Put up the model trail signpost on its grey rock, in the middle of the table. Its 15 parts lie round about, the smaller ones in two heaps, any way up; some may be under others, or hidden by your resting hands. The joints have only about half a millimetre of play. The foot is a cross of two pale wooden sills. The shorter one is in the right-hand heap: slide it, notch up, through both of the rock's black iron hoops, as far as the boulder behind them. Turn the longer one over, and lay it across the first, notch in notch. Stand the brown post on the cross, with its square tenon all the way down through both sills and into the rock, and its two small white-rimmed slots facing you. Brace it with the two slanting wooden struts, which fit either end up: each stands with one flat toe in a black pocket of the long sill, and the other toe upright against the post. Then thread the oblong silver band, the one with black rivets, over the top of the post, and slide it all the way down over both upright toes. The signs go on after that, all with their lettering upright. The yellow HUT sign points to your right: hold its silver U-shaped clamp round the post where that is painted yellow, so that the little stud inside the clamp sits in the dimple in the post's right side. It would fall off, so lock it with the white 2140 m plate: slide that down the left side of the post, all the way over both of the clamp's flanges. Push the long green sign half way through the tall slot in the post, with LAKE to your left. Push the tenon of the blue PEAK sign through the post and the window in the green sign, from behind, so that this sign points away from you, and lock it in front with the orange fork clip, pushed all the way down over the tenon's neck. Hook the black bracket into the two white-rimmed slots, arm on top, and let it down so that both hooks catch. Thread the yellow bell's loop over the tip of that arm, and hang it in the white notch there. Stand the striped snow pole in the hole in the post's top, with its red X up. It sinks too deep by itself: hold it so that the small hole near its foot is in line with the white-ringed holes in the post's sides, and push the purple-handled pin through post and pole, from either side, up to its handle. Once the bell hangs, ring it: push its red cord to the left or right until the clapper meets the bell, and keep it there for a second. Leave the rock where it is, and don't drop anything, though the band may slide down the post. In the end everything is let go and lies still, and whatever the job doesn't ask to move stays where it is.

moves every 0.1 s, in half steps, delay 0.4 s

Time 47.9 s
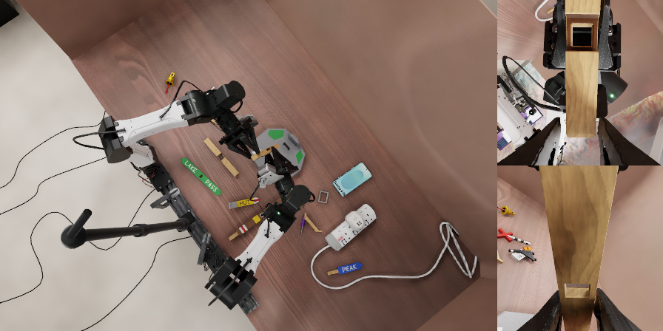C582 R515787303464511592571439535022 L504769294562529427570438535026

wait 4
R500500500500500500529
R500500500500500500529
R500500500500500500518
hold
hold
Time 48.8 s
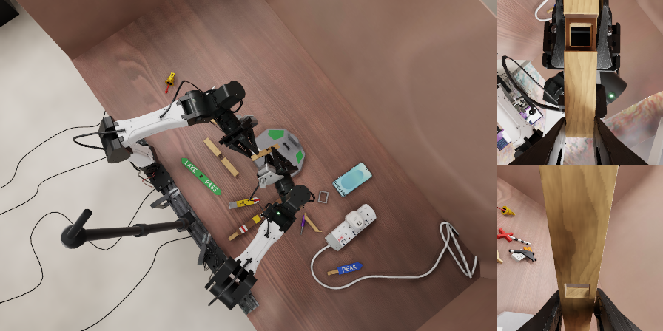C582 R515787303464511592571438535027 L504769294562529427570438535021

hold
R510500493500502500500
R521498489500504500500
R519498485
R517498481
R513498475
R510502469
R510504465
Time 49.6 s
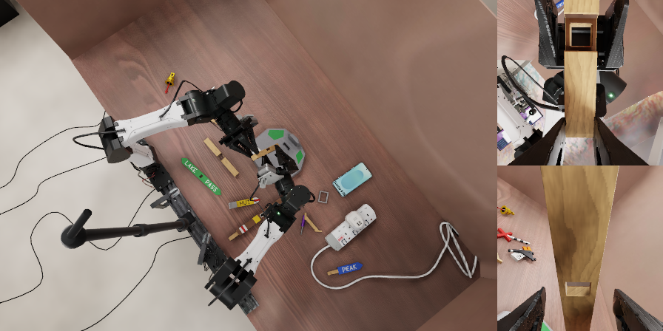C582 R515787302464511593571438535049 L504769294562529427570438535021

R510504461
R512504459
R512502455
R531516476492500504500
